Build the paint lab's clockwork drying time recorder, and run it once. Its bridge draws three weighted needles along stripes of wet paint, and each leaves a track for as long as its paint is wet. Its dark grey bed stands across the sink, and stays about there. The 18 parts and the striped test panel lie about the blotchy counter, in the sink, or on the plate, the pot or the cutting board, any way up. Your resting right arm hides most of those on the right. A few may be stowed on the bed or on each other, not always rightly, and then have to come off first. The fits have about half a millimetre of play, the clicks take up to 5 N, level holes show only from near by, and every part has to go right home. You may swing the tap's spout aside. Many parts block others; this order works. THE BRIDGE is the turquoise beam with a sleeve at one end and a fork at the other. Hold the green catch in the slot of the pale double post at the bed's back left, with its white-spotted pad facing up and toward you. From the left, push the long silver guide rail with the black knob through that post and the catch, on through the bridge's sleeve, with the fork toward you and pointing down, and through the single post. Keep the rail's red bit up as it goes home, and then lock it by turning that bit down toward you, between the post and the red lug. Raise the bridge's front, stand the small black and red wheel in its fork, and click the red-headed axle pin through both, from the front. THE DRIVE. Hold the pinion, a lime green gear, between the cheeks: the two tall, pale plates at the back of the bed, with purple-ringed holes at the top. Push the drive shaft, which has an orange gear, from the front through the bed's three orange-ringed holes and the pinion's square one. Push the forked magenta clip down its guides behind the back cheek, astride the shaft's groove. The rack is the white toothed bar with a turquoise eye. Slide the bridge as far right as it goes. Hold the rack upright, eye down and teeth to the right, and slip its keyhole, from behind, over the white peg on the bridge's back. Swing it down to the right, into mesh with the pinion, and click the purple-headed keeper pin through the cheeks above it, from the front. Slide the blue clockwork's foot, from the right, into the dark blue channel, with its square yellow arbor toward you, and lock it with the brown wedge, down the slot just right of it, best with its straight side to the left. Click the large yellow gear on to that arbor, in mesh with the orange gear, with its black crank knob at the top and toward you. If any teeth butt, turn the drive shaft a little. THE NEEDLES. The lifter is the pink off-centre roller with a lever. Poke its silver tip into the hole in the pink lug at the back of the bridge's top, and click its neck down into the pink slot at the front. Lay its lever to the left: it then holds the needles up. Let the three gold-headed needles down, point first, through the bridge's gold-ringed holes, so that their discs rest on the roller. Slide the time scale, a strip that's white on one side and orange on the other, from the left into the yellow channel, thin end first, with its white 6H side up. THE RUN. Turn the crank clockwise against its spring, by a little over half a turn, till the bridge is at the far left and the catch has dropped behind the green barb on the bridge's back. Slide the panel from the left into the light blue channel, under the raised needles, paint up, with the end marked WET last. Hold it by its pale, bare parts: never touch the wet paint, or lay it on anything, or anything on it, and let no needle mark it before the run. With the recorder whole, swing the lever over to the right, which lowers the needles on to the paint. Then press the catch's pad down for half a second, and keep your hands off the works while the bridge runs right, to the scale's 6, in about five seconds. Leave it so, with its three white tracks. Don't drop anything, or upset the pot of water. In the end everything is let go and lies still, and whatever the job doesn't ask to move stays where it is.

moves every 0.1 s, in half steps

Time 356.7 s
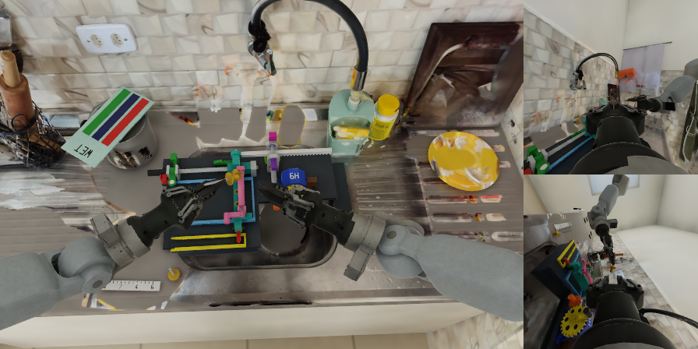C562 R496682343410495544516404521023e609620266 L480678346583490556554488417005e355635260

R503512483466508526500 Le492524489
R502506489479506518500 Le489530486
R503506493486504511500 L496498503
R500502498493502505500
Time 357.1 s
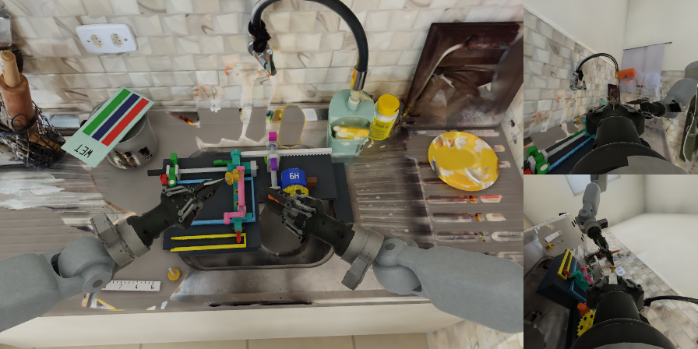C562 R496683341413491548527410533023e611622266 L480678346583490556555488417005e354638259

hold
hold
hold
hold
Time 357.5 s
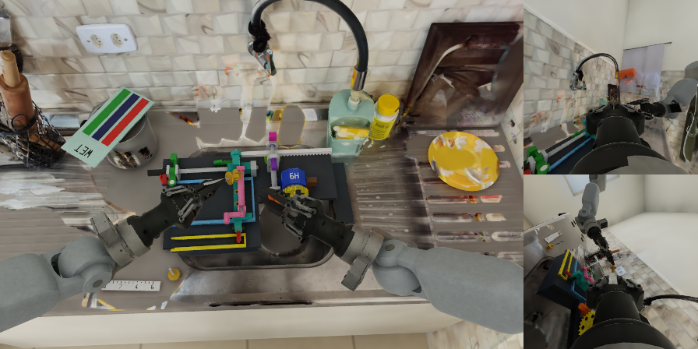C562 R496684341413491549528410534023e611622266 L480678346583490556554488417005e353638258

hold
hold
hold
R487496506
R476494514500498502500
